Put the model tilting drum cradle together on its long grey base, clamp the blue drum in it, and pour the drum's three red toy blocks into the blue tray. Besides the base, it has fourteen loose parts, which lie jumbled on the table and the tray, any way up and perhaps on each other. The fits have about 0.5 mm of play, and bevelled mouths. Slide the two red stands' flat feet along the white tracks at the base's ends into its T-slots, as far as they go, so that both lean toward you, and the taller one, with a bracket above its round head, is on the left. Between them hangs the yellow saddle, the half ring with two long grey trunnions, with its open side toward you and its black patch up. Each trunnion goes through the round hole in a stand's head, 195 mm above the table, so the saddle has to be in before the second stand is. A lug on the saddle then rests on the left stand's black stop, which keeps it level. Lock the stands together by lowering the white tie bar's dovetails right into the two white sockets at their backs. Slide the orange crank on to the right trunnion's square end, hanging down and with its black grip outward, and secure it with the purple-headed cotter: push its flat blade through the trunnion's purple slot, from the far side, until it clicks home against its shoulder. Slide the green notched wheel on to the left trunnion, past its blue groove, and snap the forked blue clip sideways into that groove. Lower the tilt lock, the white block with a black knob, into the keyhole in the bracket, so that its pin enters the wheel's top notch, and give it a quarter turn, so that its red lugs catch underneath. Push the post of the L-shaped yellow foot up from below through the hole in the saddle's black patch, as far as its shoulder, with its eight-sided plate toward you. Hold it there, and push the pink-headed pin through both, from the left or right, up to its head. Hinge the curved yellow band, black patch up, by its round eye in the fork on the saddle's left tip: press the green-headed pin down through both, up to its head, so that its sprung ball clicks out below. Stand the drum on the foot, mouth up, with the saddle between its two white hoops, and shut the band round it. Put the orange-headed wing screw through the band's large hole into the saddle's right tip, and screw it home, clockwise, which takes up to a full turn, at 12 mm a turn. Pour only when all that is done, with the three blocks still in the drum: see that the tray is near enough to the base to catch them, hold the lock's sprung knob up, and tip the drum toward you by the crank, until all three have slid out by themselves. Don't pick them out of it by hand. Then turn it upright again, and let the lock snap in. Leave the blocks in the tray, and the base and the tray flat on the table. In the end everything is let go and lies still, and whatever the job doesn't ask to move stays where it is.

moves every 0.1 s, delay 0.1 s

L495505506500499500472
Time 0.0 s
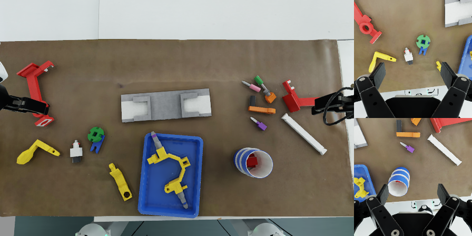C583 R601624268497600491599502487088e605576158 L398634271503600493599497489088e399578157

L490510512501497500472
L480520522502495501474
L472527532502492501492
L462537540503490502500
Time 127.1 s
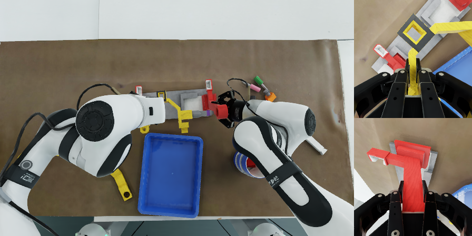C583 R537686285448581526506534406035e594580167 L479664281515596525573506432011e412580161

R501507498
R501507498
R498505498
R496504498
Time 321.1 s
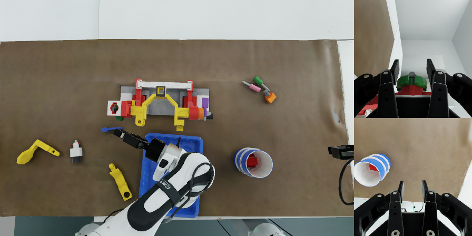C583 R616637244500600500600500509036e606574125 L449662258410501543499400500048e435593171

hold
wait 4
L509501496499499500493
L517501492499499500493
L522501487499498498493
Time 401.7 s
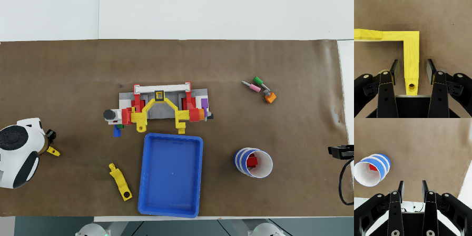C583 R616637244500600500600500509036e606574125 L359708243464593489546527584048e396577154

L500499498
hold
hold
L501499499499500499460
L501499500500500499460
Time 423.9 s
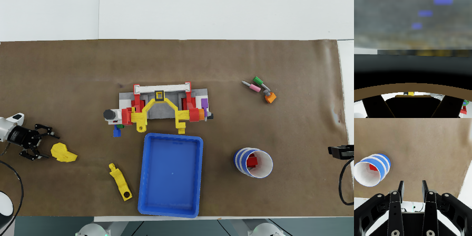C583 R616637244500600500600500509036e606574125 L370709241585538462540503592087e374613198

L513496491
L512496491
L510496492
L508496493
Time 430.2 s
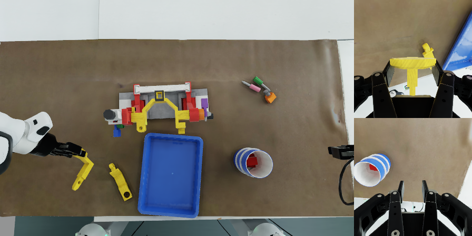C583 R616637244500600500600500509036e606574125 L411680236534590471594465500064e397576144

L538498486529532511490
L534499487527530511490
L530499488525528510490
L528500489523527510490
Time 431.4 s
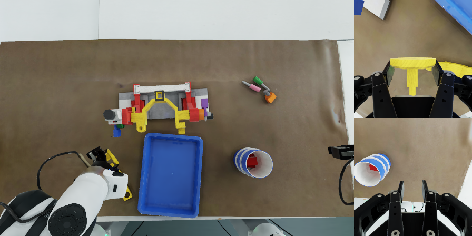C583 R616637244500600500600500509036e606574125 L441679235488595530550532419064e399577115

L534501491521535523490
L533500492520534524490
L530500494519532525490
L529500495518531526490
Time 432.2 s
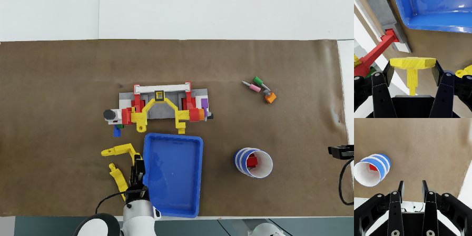C583 R616637244500600500600500509036e606574125 L463680232478566572463563432064e410580109

L517503499507514513490
L516502500505511511490
L513502501503508508490
L511502501502506506490
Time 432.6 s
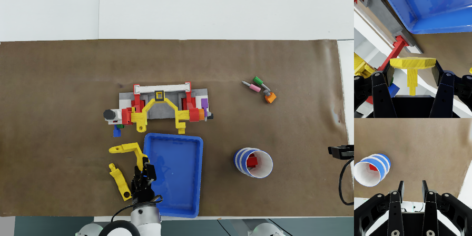C583 R616637244500600500600500509036e606574125 L468681231481556580442559444064e413581107

L508503502502505504490
L506503502501503503490
L504503501501502503490e500497510
L504503501501502502490
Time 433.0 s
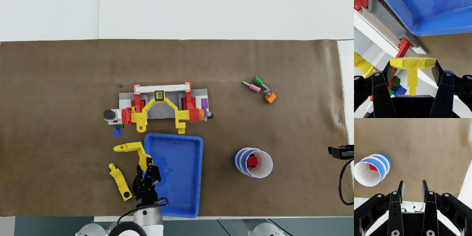C583 R616637244500600500600500509036e606574125 L470681232482553583435557449064e415581108

L504503500
L503503499
L502502499
L502501499
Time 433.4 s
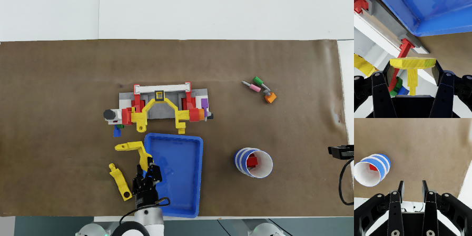C583 R616637244500600500600500509036e606574125 L470681232482553583432555451064e415580110

L502501499
L502501499
L501502498
L501501498
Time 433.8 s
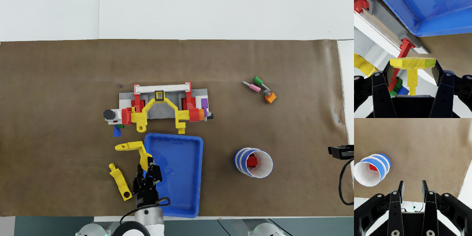C583 R616637244500600500600500509036e606574125 L471681232482553583433556451064e415580110

hold
hold
hold
hold
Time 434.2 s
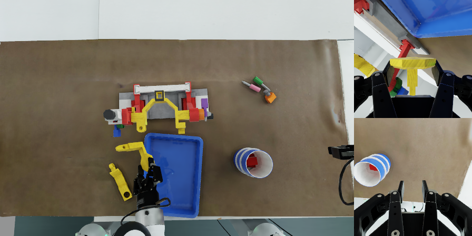C583 R616637244500600500600500509036e606574125 L471682232483553583434556451064e415580111

hold
L504501500501503504490
L509502500502507509490
L517505499504512517490
L525508498505517523490
L531511498505520529490
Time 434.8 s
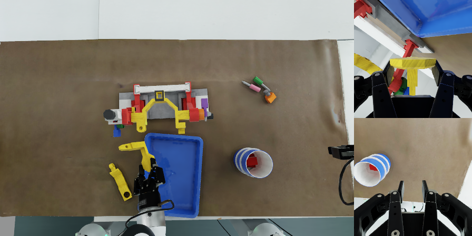C583 R616637244500600500600500509036e606574125 L473681231484548587425551458064e416580112

L534513500505522534490
L532514502504520534490
L530516503502518533490
L525519511500515529490
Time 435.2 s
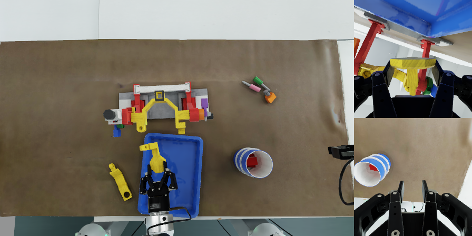C583 R616637244500600500600500509036e606574125 L483683230491535593406527481064e419579121

L521522518499512525490
L512527534497508517490
L505534546495504511490e476515633
L499539553492500506490
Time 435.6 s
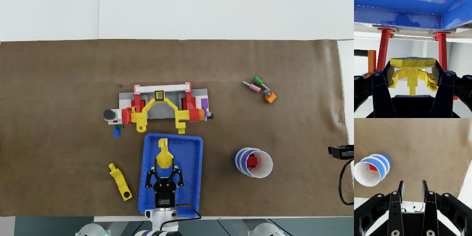C583 R616637244500600500600500509036e606574125 L489685236497526597400505495064e419578141

L495541554491498504490
L496535547492499504490
L499524539495500504490
L501512530497501504490
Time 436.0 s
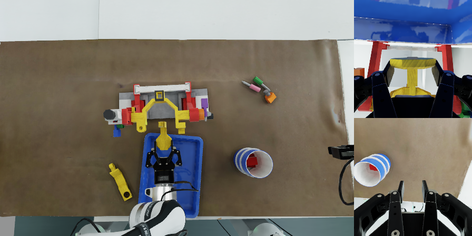C583 R616637244500600500600500509036e606574125 L487695253495531595400504494064e413584170

L502504524499501504490
L502500517499501504490
L502500513499501504490
L501501509499501504490
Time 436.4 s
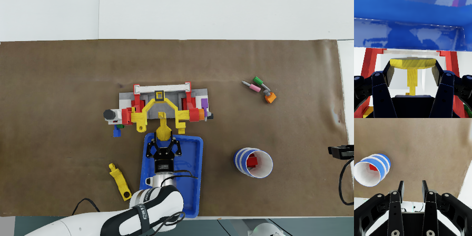C583 R616637244500600500600500509036e606574125 L487697261494532595400504493064e411588178

L501502507499502504490
L501503504498502504490
L501503502498501504490
L501503500498501504490
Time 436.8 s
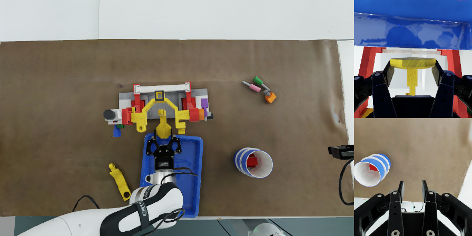C583 R616637244500600500600500509036e606574125 L487697263494531595400503493064e411589179

L501503500498501504490e503499498
L501503500498501504490
L501502500498501504490
L500501499498501503490
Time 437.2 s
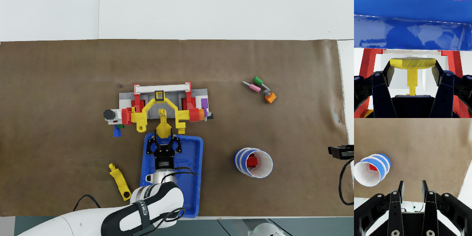C583 R616637244500600500600500509036e606574125 L487697263494531595400502493064e412589179

hold
L498501499
L497500499
L497499499
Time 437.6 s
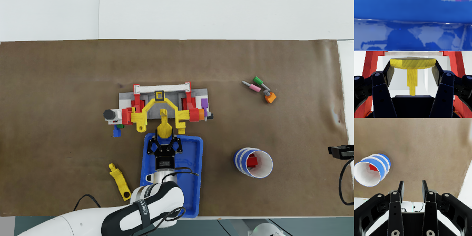C583 R616637244500600500600500509036e606574125 L488698263495533594400500495064e412589179

L498498500
L498498500
L499497500
L499498500
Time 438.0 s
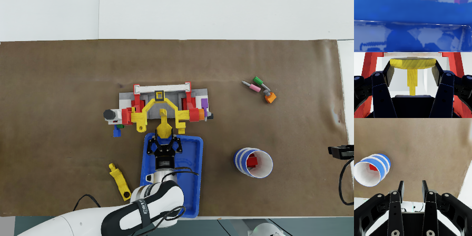C583 R616637244500600500600500509036e606574125 L487698263494533594400500494064e412589179

L499497500
L499497500
L499498500
L499498499
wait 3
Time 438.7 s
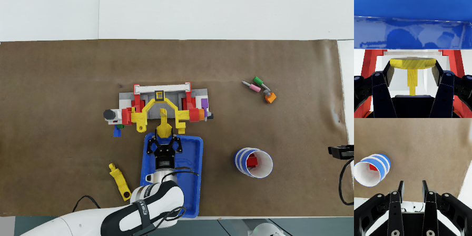C583 R616637244500600500600500509036e606574125 L487697263494533594400500494064e412589178

L499501499
L499501499
L499501499
L498502503
L498503508
L498504512
L499504515
L503503518
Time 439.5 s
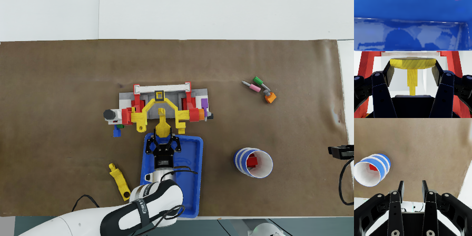C583 R616637244500600500600500509036e606574125 L485698264493533594400499493064e412589178

L506502520
L507502521
L508504521
L508505521
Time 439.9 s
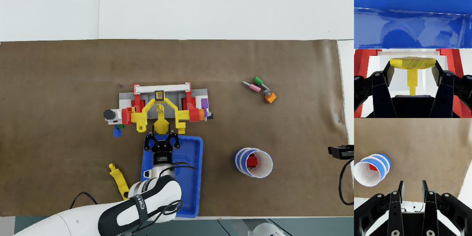C583 R616637244500600500600500509036e606574125 L484697268492532594400499492064e411589179

L508507521
L508508517
L508506514
L509503511
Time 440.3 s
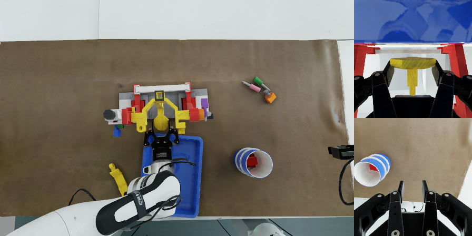C583 R616637244500600500600500509036e606574125 L484696271493532594400499492064e411589179

L509499511
L509496510
L508497509
L507499507
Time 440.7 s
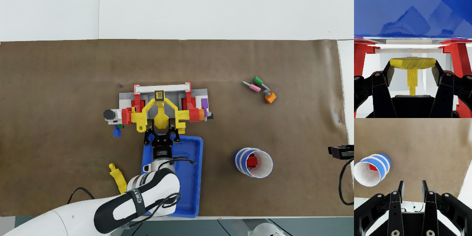C583 R616637244500600500600500509036e606574125 L484695273493533594400499493064e410589179

L506500505
L506501504
L506501504
L506501504
L506501504
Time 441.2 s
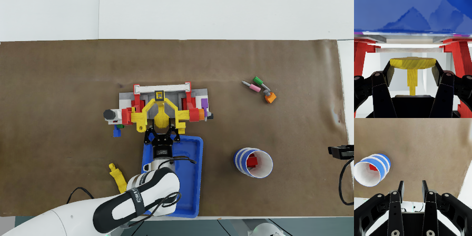C583 R616637244500600500600500509036e606574125 L485694273493533594400499493064e410589179

L505502504
L504504503
L503505502
L502505501
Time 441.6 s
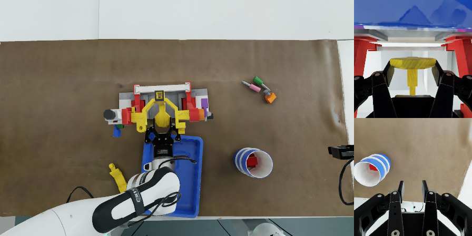C583 R616637244500600500600500509036e606574125 L486694274494532594400500494064e410589180

L501503500
hold
hold
L499498500
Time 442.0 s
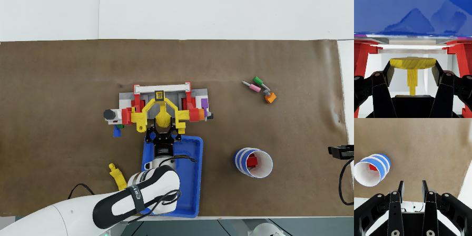C583 R616637244500600500600500509036e606574125 L486695274495534594400500494064e409590181

L499498500
L498498500
L498498500
L498498500
L499498500
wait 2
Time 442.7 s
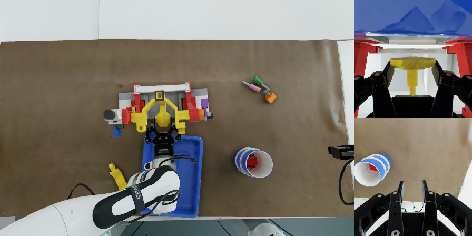C583 R616637244500600500600500509036e606574125 L486695275495533594400500494064e409590181

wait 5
L499499498
L499498498
L499496498
L499495498
L498494498
L497493499
L497492499
L496492499
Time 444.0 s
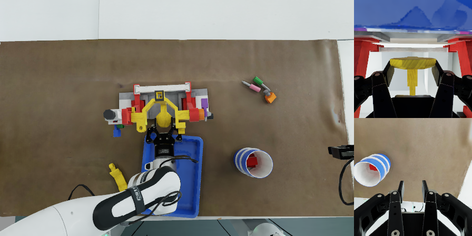C583 R616637244500600500600500509036e606574125 L487694274495533594400500495064e409590181

L496493498
L496493497
L496492497
L496491496
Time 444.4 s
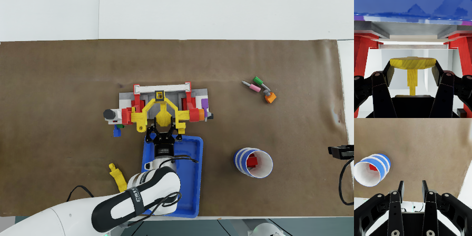C583 R616637244500600500600500509036e606574125 L487692275495532595400500495064e409589180

L496490496
L496489495
L496490495
L497489495
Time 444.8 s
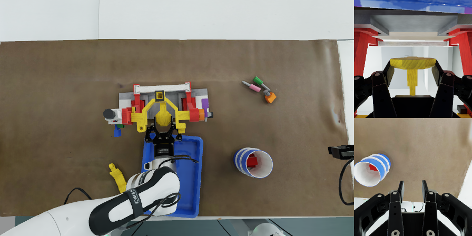C583 R616637244500600500600500509036e606574125 L487690275495532595400500495064e409588179

L497489495
L497488495
L497488496
L497488496
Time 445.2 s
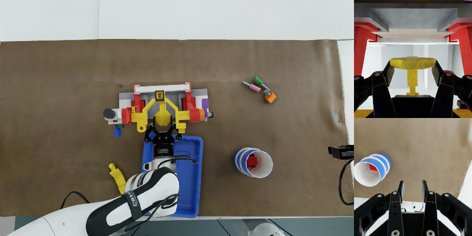C583 R616637244500600500600500509036e606574125 L487687275495532595400500494064e409587176

L498489496
L498489497
L498488498
L498489498
